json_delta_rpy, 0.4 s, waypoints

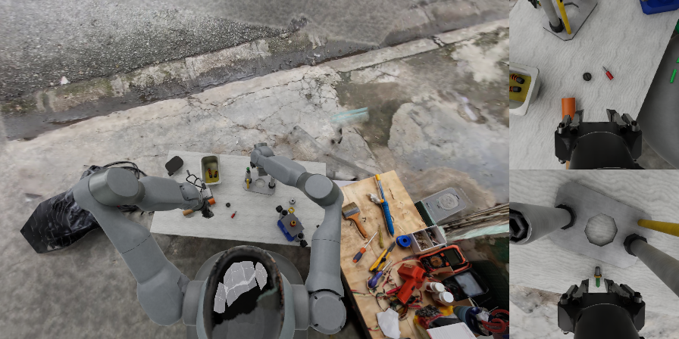R 641 5 245, 27 6 -96, -25 97 -1, 31. L 356 210 312, 7 -17 -98, -89 -46 2, 46. Camera 61 -6 1553, 39 2 -92, 8 -100 1

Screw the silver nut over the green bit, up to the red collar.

{"right": {"position": {"x": -0.8, "y": 2.0, "z": -0.2}, "rotation": {"roll": 0.3, "pitch": -0.2, "yaw": 0.4}, "grip": 0.00}, "left": {"position": {"x": -12.2, "y": -63.3, "z": 9.3}, "rotation": {"roll": -11.1, "pitch": -3.9, "yaw": -1.4}, "grip": 0.47}}
